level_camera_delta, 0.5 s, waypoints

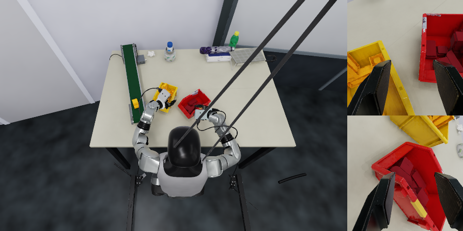R 141 938 531, -65 53 54, 10 -65 75, 45. L 8 914 597, 67 37 64, 68 5 -73, 45. Camera 1049, 1 88 47, 100 -2 0

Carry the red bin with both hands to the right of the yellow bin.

R552500507522488438499 L573529529486510514499
